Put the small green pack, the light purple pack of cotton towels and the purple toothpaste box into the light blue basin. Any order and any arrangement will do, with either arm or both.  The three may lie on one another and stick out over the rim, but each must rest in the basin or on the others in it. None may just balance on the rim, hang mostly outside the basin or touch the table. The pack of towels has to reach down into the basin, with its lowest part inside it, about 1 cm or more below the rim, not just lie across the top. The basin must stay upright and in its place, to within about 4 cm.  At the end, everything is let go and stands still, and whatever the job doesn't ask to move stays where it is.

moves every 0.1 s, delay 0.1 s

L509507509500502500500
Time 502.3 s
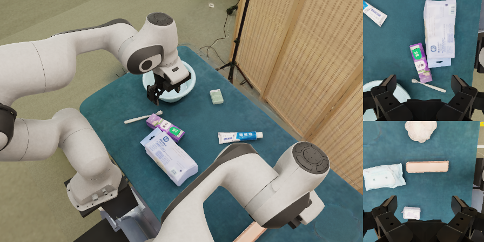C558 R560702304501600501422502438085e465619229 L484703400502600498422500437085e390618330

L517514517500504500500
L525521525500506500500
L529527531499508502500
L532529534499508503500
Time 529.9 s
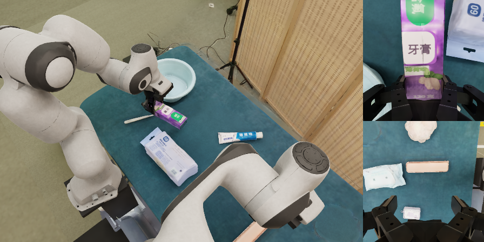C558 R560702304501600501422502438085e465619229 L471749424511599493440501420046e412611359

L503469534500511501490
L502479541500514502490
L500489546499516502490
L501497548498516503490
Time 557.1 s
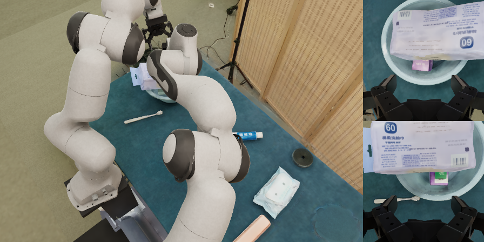C558 R483732447479596518596517520085e514652319 L472732498518594470405509470085e444636404

done
